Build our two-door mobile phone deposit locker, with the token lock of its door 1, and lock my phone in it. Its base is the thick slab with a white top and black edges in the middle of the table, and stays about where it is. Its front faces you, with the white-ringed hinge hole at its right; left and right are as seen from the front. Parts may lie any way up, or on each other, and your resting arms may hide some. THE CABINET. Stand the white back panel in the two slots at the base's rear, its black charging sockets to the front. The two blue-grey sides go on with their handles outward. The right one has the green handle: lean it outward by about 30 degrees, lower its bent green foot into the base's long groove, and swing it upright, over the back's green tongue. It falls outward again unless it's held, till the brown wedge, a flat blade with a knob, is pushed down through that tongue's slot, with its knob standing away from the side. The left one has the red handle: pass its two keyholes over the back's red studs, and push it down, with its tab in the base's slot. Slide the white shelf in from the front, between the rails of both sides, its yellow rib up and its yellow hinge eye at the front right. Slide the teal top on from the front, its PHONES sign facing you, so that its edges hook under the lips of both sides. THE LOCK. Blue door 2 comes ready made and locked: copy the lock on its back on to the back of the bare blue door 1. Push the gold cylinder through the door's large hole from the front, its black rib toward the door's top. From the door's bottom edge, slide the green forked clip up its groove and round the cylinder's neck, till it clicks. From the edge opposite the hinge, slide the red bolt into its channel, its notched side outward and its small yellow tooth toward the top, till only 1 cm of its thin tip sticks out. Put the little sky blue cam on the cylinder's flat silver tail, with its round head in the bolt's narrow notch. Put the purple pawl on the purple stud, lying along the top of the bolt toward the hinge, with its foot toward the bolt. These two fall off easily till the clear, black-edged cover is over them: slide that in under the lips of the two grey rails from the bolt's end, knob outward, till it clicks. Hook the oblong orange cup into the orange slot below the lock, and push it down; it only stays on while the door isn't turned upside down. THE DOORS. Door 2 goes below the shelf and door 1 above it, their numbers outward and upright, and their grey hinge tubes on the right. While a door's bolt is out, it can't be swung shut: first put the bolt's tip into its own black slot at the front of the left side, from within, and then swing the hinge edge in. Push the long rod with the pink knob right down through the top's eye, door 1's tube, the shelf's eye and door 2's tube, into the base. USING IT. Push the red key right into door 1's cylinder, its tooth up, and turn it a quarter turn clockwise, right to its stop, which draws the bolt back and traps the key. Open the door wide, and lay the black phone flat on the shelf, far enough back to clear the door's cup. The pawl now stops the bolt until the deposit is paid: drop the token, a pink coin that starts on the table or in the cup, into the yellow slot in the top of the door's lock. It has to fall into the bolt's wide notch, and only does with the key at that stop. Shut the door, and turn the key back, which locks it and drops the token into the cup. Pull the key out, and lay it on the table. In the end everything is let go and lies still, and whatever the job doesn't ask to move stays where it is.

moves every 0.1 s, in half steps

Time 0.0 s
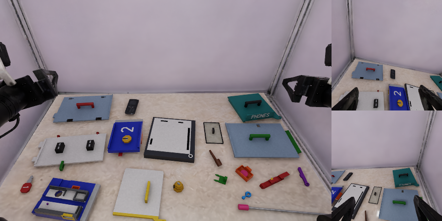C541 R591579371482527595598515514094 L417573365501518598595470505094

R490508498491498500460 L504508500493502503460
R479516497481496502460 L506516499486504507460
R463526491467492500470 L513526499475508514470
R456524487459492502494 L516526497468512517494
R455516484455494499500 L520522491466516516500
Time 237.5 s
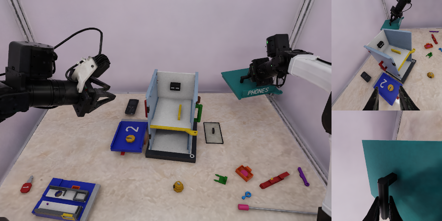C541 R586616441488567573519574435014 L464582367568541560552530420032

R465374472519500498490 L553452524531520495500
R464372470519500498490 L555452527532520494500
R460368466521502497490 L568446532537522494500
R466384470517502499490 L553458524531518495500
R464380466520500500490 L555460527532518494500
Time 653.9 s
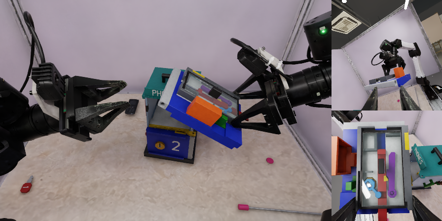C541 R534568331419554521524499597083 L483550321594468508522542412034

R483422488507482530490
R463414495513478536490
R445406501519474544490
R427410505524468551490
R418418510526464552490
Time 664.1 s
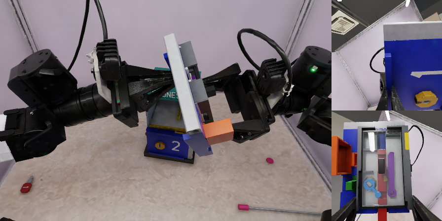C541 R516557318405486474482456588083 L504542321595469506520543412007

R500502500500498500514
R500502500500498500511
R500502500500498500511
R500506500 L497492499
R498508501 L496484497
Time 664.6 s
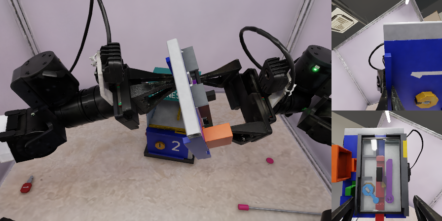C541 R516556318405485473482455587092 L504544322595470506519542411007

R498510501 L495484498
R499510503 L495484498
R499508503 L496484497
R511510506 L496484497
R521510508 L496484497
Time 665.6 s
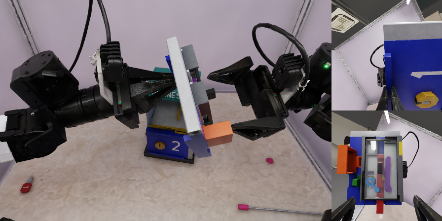C541 R522555320405485473482455587092 L504544322595470507520542412007

R519522502 L497488495
R521522503 L498494496
R523522502
R522520501
R518520500
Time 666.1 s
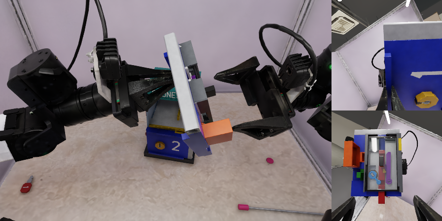C541 R526556321405485472482455587092 L504542321595469506520543412007

R512520501
R506520499
R504520500
R503520501
R503520501
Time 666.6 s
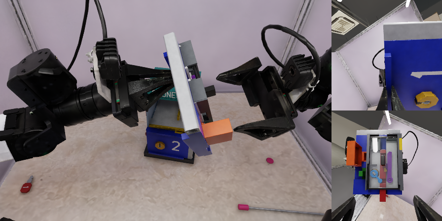C541 R526557320405485472481455587092 L504542321595468506520543412007

R503516501
R501510502
R501504502
hold
hold
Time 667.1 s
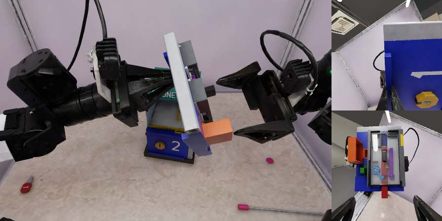C541 R527559320405486472481456588092 L504542321595468506520543412007

hold
hold
R506520517495508498467 L502512510504492503493
R513540533491514495467 L503520521504484505493
R517560551486522493478 L504532531508474507493
R517564560484526494500 L505542540509466509493
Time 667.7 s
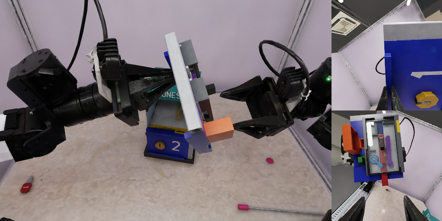C541 R529566325403488479486461591060 L503542323594468509524545414007

R515562559484528494500 L506554546509462514493
R512560563487532495500 L505566548508460516494
R511556566489534494500 L505572553508456518494
R510550564491534495500 L503572549509458520493
R507554567492536493500 L499572549510458522494
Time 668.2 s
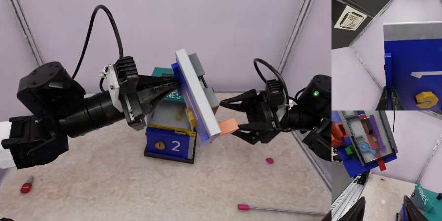C541 R532578336400492499501472596060 L504549328592472526537551423007

R506560570493540490500 L496574548510456522494
R505556562496536491500 L494570545510460522494
R504566565496538486500 L492576544509460524493
R505574566494540483500 L489576543511458524494
R502568561494536483500 L489570538510462522493
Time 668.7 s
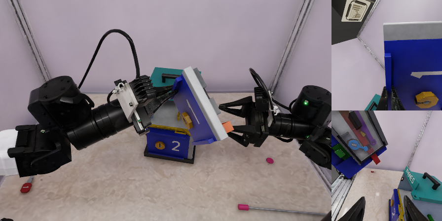C541 R533589345402498520519476595060 L503558334587479544547559435007

R504578560495538480500 L486574535511462524493
R505582557496538478500 L482570537514460525493
R505574548497534479500 L482560533512464521493
R507578543495534476500 L480566532513462523493
R509582542497534475500 L475568532516460524493
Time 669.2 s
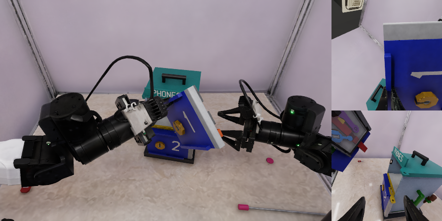C541 R535602354409511540537478590060 L500568339580487559550569448007

R508564532499526478500 L481556525514468520493
R507560525500522480500 L477564526514464525493
R508546521500520482500 L475566527515462526493
R501532513503512488500 L472576526519456531493
R499522507502508490500 L472590526519454535493
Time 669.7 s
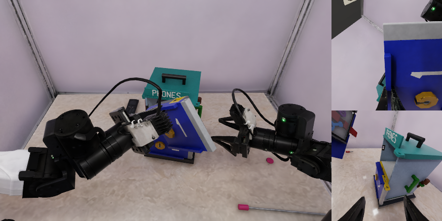C541 R537611358416520551547477585060 L496576341568490573551579464007

R498512505503502492500 L475592527520454539493
R496506500504500494500 L472586526521454541493
R493506499505498496500 L476574524524456542493
R493502499505498496500 L479566521524458542493
R493502499 L490558522527464543493
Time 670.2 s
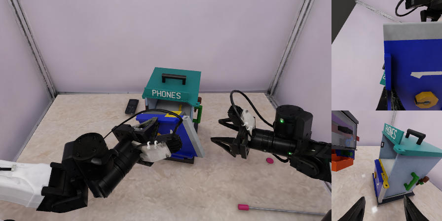C541 R537613358417522552547476585060 L493587344550492586539591486007

R496498500 L499554522528468546493
R498496501 L515546528532474549493
R498496501 L526538532533478551493
R498494501 L530528537529484544493
R498494501 L528514540524488533493
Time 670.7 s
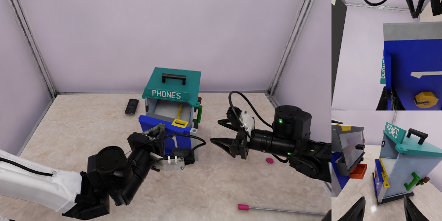C541 R536613358417523552546474585060 L498596348542489590515599505007

R498494501 L520500539521492521493
R498494501 L513498533516494515493
R498494501 L513504527512498512493
R498494501 L516512524508502512493
R500494500 L516516524505504511493
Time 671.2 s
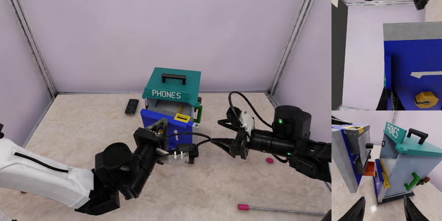C541 R536613358417523552546474585060 L499595352538485591510599512007

R500494500 L516518525504504509493
R500494500 L516520525504504509493
R500494500 L517520523504504509493
R500494500 L517518518502506510493
R500494500 L515514513502506508493
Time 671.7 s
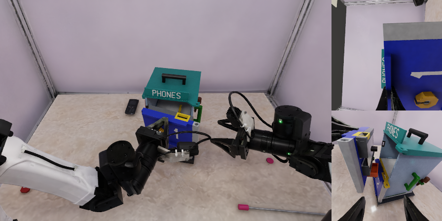C541 R536613358417523552546474585060 L500597355538485591510599513007

R500494500 L513510509503506507493
R501494502 L513510509502504508493
R501494502 L511512510502504508493
R500494500 L511512510502504508493
R501494502 L511512508502504508493
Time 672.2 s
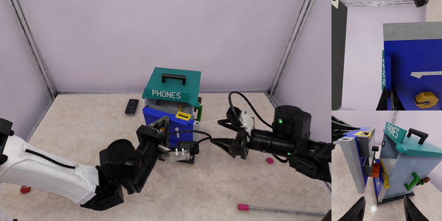C541 R536613358417523552546474585060 L500597356539484591510599513007

R501494502 L509512505502502508493
R501494502 L505508502501502506493
R501494502 L504504498
R501496502
hold
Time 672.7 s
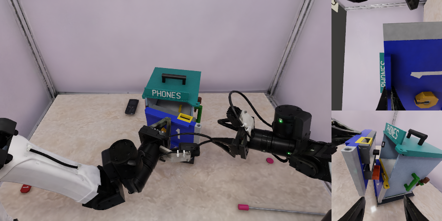C541 R536613358417522552546474585060 L502598356541485590507599513007

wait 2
L497502508
L499502516
L498502523498496501494
L499502527
L502506523
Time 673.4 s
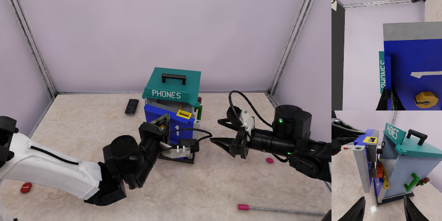C541 R536613358417522552546474585060 L501598359539485591506599514007

L503510521
L504510514
L504508514
L506506513
L505506511
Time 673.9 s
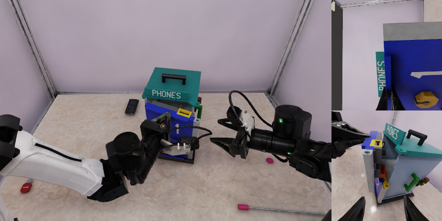C541 R536612358417522552546474585060 L502599362539486591504599514007

L502510510
L501510506
L502506504
hold
L499500503499500494494
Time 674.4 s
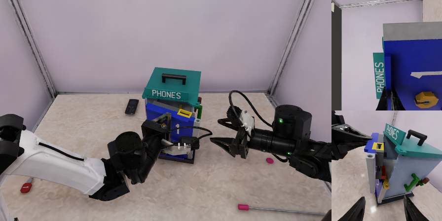C541 R536612358417522552546474585060 L502600363539486591504599513007

L499500503499500494494
L499500503499500494494
L498498501499500494494
L498496501499500494494
L497494499
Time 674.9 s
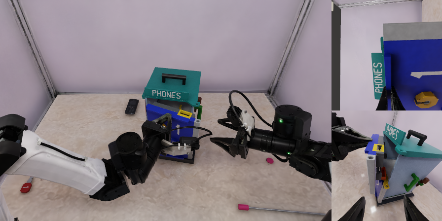C541 R536612358417522552546474585060 L502601363539487591505599512007

L497494499
L497494499
L498496501
hold
hold
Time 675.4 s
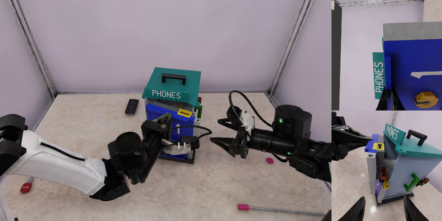C541 R536612358417522552546474585060 L502600363539486591506599512007

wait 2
L502498504496500502494
L505496506493500503494
L507494510489502505494
L508496512486502509494
L506498513485502511494
L503494512485502509494
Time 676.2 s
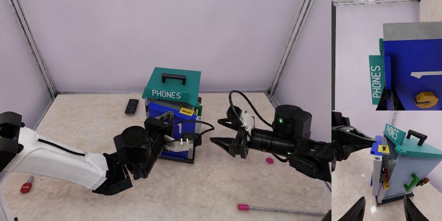C541 R536612358417522552546474585060 L504601366539492592504600507007

L501488511486502509494
L498490510488500508494
L495492504492500506494
L494494501494500505494
L493492499
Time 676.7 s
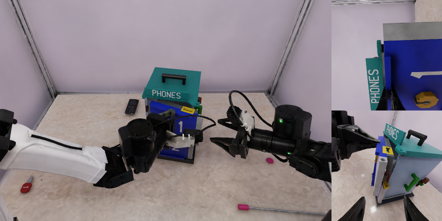C541 R536612358417522552546474585060 L505601368540498592502600502007

L492488497
L492486497
L492486497
L492488497
L495490498
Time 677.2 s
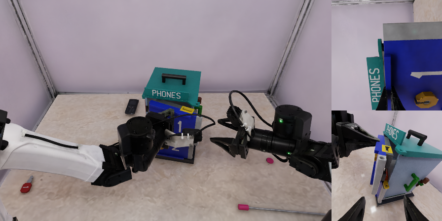C541 R536612358417522552546474585060 L504600368540499592501600501007

L497494499
hold
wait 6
L499498503
L499496503
L497496504502498499494
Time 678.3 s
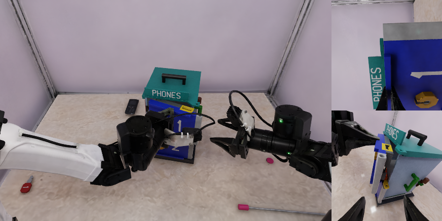C541 R536612358417522552546474585060 L504599368540499592501600501007

L494496505
L492498506502496499494
L491498509502494499494
L491498509502492499494
L489498510502492499494
L491498509502492499494
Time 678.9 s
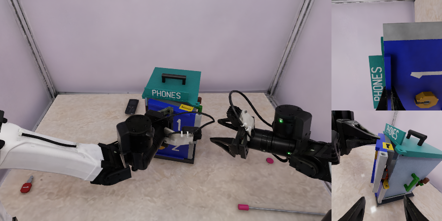C541 R536612358417522552546474585060 L503599368539499592501600501007

L492500506502494499494
L494500505
L494500505
L494500505
L494500505
L495500504
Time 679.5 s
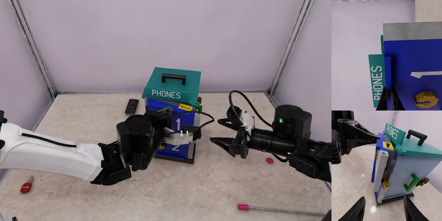C541 R536612358417522552546474585060 L503599368538499593501600501007

L495500504
L497500504
L497500504
L497500504
hold
hold
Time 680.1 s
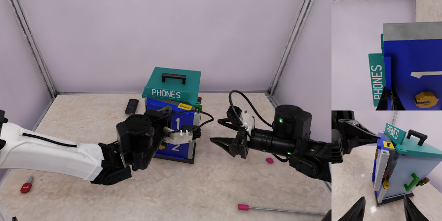C541 R536612358417522552546474585060 L502598369537498593501600501007

hold
hold
hold
L499502503498496501494
L495504504498492501494
L494504507498490501494
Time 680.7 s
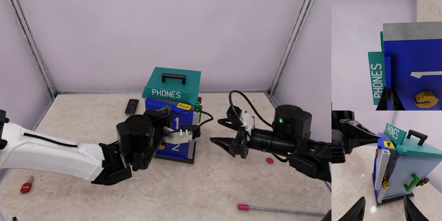C541 R536612358417522552546474585060 L502599369534498594501600502007

L497502508498490501494
L498500510498492501494
L498500510498492501494
L501500506498494501493
L502500504
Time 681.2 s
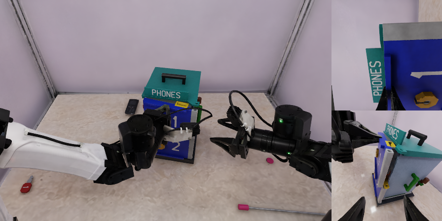C541 R536612358417522552546474585060 L500599371529498596501600502007

L504500503
L504500500
L506500499
L504500500
L504500500
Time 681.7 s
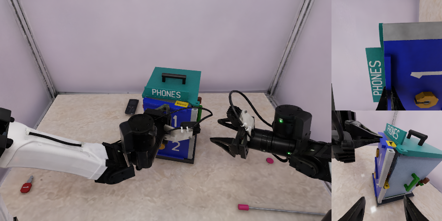C541 R536612358417522552546474585060 L500598371528498596501600502007

L504502498
L504502498
L504502498
L504502498
L503502496
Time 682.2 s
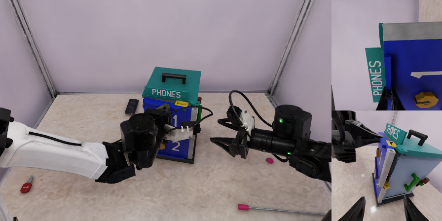C541 R536612358417522552546474585060 L500598371528498596501600502007

L503502496
L503502496
L503502496
L503502496
hold
L505502497
L507502497500498500494
L506502499
L504502500
L505502497
L504502498
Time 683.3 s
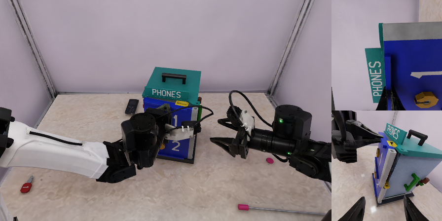C541 R536612358417522552546474585060 L501598372527498596501600501007

L504502498
L504502498
L504502498
L503502496
hold
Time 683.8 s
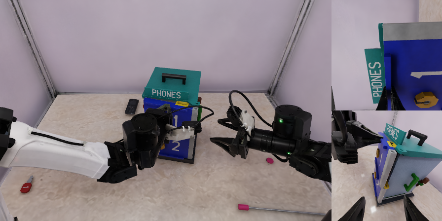C541 R536612358417522552546474585060 L501599372527498596501600501007

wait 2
L502502499500498500494
L501502502
L502502504500494500494
L503500505500492500494
L501500506500490500494
L500502509499488503493
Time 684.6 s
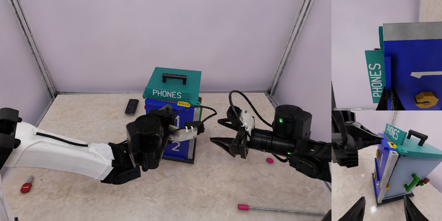C541 R536612358417522552546474585060 L502599371524498597502600502007

L495502509499490503493
L493502510499492503493
L491502509499494503494
L489502510499494503494
L489502510499494503494
L491502509499494503494
L492502506
L494502505
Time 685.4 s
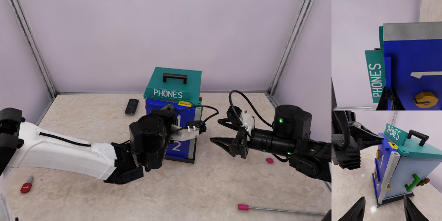C541 R536612358417522552546474585060 L503599371523498597501600502007

L494502505
L494502505
L493502503
L493502503
L493502503
L495502503
L495502503
L495502503
L495502503
L495502503
L495502503
L496502502
L496502502
L496502502
L496502502
L496502502
L496502502
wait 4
L496502502500502500494
L496502500
L492502502
L489502505500504500494
L489502505
L486502504
L486502504
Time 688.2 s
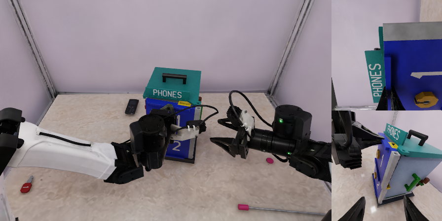C541 R536612358417522552546474585060 L503599371522498598501600502007

L486502504
L489502505
L489502505
L493500503
hold
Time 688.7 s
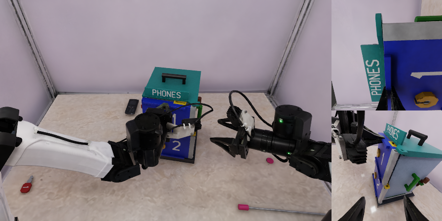C541 R536612358417522552546474585060 L499599374520498598502600502007

L511498490501508502494
L517498485501510502494
L516498486501508502494
L515498489500508500494
L515498489500506500494
L513498490
L511498490
L508498494
L508498494
L508498494
L506498495
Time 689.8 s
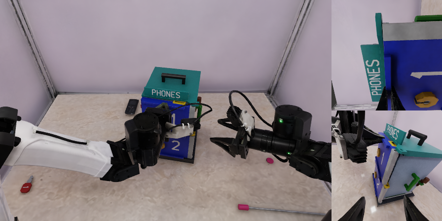C541 R536612358417522552546474585060 L499599374521498598501600502007

L506500495
L505500497
L505500497
L504500498
L504500498
hold
L506500499500498500494
L510500498
L512500501500492500494
L509500505500488500494
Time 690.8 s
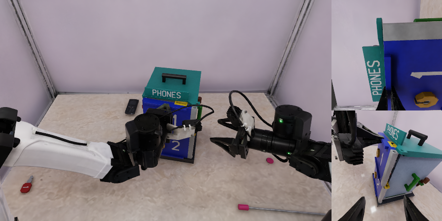C541 R536612358417522552546474585060 L500599372522498598501600502007

L509500509500486500494
L508502512502484499494
L506502513501486497494
L505502511501488497494
L504502509501490497494
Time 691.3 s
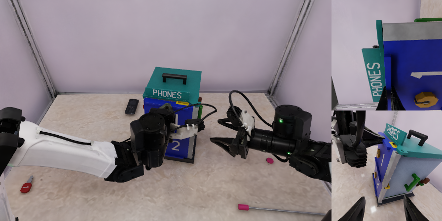C541 R536612358417522552546474585060 L501599373519499598500600501007

L502502510501490497494
L502500510501490497494
L502502508501492497494
L503502507501492497494
L500500504
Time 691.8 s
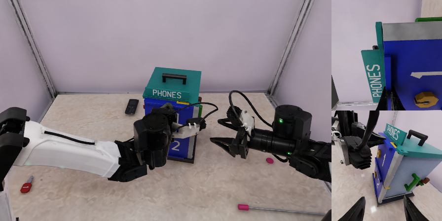C541 R536612358417522552546474585060 L502599373516499599500600501007

hold
hold
hold
hold
hold
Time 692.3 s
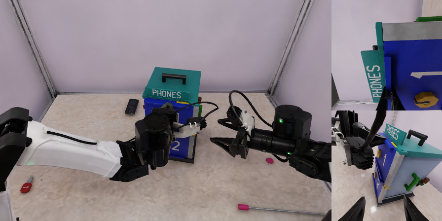C541 R536612358417522552546474585060 L502599374515498599501600502007

L498500501500502500514
L500500500500502500509
L500502500500502500508
L498508501
L498508501
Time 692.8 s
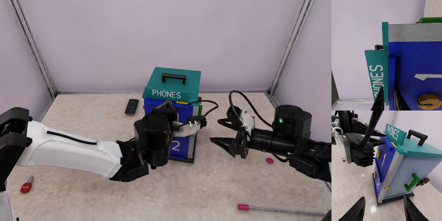C541 R536612358417522552546474585060 L502598374514497599503600503017

L498508501
L498508501
L498508501
L498508501
L500508500
L499508498
L501508497
L499506498
L500506500
L500506500
L499506498
L499504498
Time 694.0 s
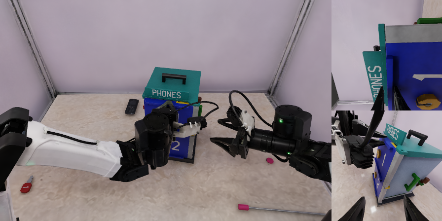C541 R536612358417522552546474585060 L502598374515498599501600502016

hold
hold
hold
hold
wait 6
L495500480
